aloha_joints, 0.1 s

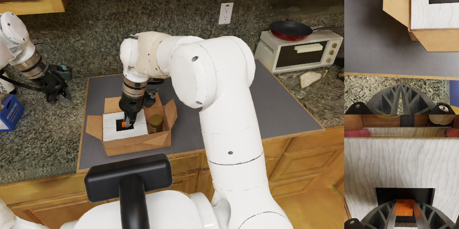R joints 56 -97 -72 -78 -73 -10 -60, 465 29 154, 5 26 -96, -100 -2 -6, 20. L joints -51 -66 66 -62 -72 5 -76, 531 208 230, 15 -25 -96, -99 -2 -15, 0. Camera -118 -31 735, 71 -14 -69, -19 -98 0
[-0.897, -1.146, 1.156, -1.088, -1.258, 0.082, -1.326, 0.00, 0.973, -1.690, -1.263, -1.362, -1.282, -0.168, -1.051, 0.23]

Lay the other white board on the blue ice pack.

[-0.897, -1.146, 1.156, -1.088, -1.258, 0.082, -1.326, 0.00, 0.903, -1.698, -1.277, -1.266, -1.293, -0.182, -1.135, 0.00]
